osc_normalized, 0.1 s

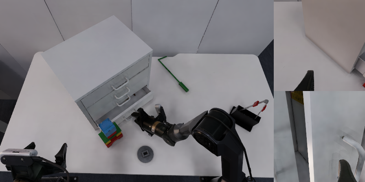R 298 13 62, 54 65 -54, -43 -33 -84, 35. L 113 295 293, 86 -4 -51, -4 -100 1, 99. Camera -11 6 892, 48 0 -88, -1 -100 -1

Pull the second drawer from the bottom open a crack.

[-0.015, -0.019, 0.016, 0.000, 0.000, 0.000, 0.28, 0.000, 0.000, 0.000, 0.000, 0.000, 0.000, -1.00]
